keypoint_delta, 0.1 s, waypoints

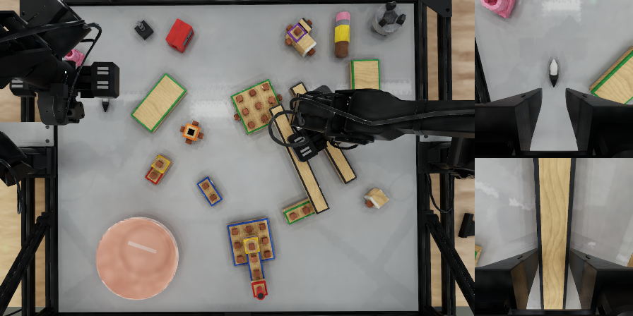R 193 700 66, 0 100 0, -86 0 -50, 31. L -312 617 149, 0 100 1, 100 0 -2, 23. Camera 716, -1 100 1, 100 1 0

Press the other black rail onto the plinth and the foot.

R490443499476499486529500517 L500500500504501500495501500
